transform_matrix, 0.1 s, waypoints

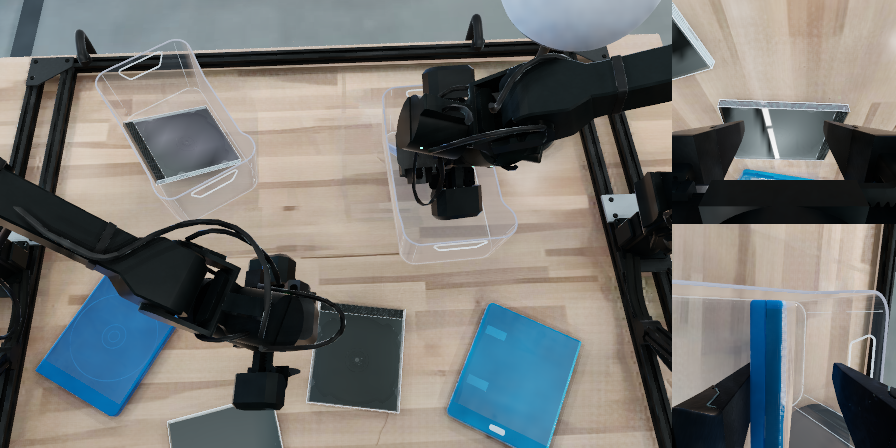R 107 -154 136, 50 23 -84, 85 5 52, 39. L -138 43 53, -4 -45 -89, 100 -9 0, 69. Camera -309 -14 808, 41 -1 -91, -4 -100 -1
right matrix: -0.163 0.852 0.498 0.107 0.972 0.052 0.228 -0.154 0.169 0.521 -0.837 0.136; gripper: 0.039
left matrix: 0.082 0.996 -0.039 -0.138 0.887 -0.090 -0.453 0.043 -0.454 0.003 -0.891 0.053; gripper: 0.069

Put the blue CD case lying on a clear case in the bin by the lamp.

right matrix: -0.036 0.990 -0.139 0.049 0.978 0.063 0.196 -0.182 0.203 -0.128 -0.971 0.063; gripper: 0.054
left matrix: 0.076 0.996 -0.047 -0.138 0.888 -0.089 -0.451 0.043 -0.453 -0.007 -0.891 0.053; gripper: 0.070
